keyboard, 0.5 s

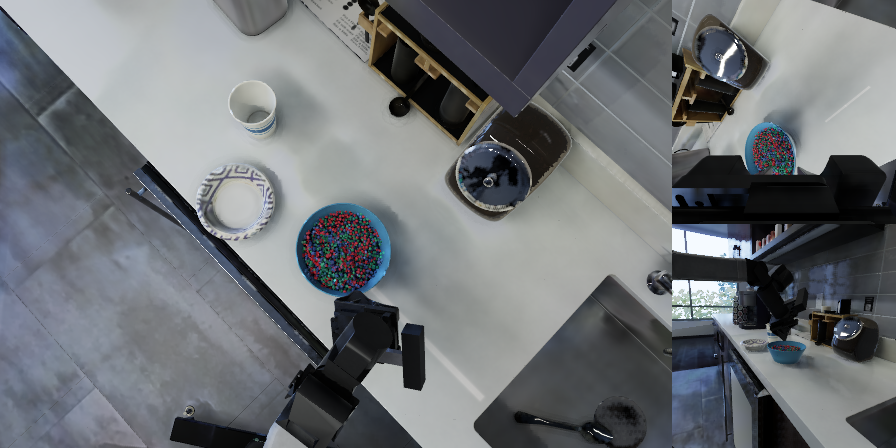R 33 872 32, 40 76 52, 8 53 -84, 38. Camera 1178, 0 98 19, 100 0 0

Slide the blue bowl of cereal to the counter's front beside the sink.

> a9 f8 w5 k1 q1 j1 x1
